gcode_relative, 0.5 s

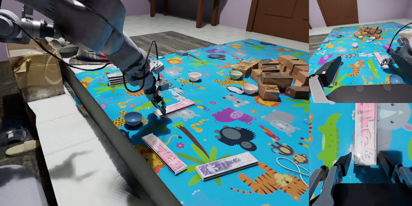R 618 4 20, 42 12 -90, 2 -99 -13, 62. L 421 205 320, 95 -15 -28, -15 -99 0, 100. Camera 149 -686 530, 47 73 -49, 84 -54 0

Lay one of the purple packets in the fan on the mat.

T1 G91 G1 X0.9 Y-66.9 Z43.7 A-1.4 B2.0 C-2.0 S72.2
